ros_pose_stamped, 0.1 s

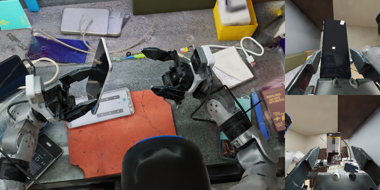R 290 -8 235, -2 76 65, 99 11 -10, 82. L 275 110 218, 13 -87 48, -99 -8 12, 70. Camera -68 46 882, 42 -5 -90, -11 -99 0
right_pose: {position: {x: 0.2903, y: -0.0079, z: 0.2348}, orientation: {x: -0.310, y: -0.279, z: -0.590, w: 0.692}}
right_gripper: {position: 0.0822}
left_pose: {position: {x: 0.2748, y: 0.1098, z: 0.2182}, orientation: {x: 0.409, y: -0.307, z: 0.609, w: 0.606}}
left_gripper: {position: 0.0700}

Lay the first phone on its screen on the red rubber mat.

right_pose: {position: {x: 0.2838, y: 0.0048, z: 0.2336}, orientation: {x: -0.309, y: -0.279, z: -0.589, w: 0.693}}
left_pose: {position: {x: 0.2777, y: 0.0572, z: 0.2163}, orientation: {x: 0.404, y: -0.313, z: 0.593, w: 0.622}}
left_gripper: {position: 0.0295}
